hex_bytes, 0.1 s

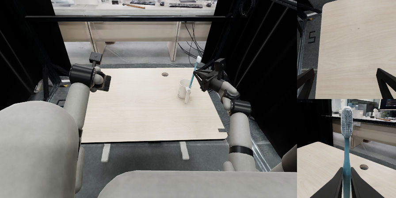R 229 405 571, -63 0 78, 78 0 63, 11. L -236 424 523, -18 67 72, 97 26 0, 89. Base. Camera 627, 1 72 70, 100 -1 0

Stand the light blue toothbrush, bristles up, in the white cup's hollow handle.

7F9801800800800800FFF80080080080080080001A800800800
